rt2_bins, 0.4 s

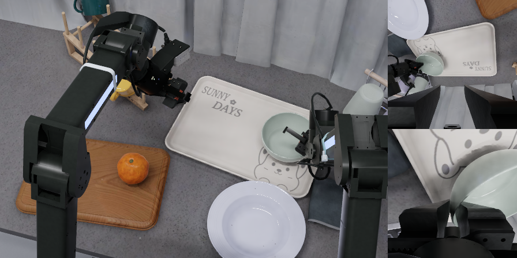R 489 -241 43, 56 -3 -83, 43 87 26, 6. L 446 83 273, 23 -47 -85, 60 76 -26, 36. Camera -256 -15 1220, 55 5 -83, 9 -100 0

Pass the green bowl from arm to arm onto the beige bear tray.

0 130 128 127 128 126 128 255 128 128 128 128 128 128 152
